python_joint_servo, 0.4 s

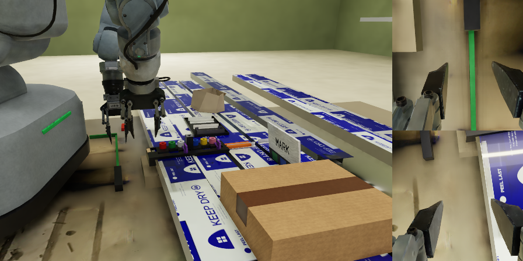R joints 28 49 -110 115 48 -22 -12, 265 -77 206, -7 36 -93, 99 17 0, 48. L joints 8 -31 102 -116 -44 28 -16, 137 173 91, 6 -26 -96, -97 -25 0, 43. Camera 379 -722 448, 1 94 -34, 100 -1 0
right.servo_j([0.483, 0.855, -1.917, 2.002, 0.839, -0.384, -0.212])
right.gripper.move(0.048)
left.servo_j([0.135, -0.538, 1.781, -2.022, -0.765, 0.495, -0.286])
left.gripper.move(0.043)

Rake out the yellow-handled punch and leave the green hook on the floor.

right.servo_j([0.496, 0.867, -1.936, 2.002, 0.857, -0.371, -0.198])
left.servo_j([0.046, -0.390, 1.897, -2.000, -0.625, 0.398, -0.166])
left.gripper.move(0.044)
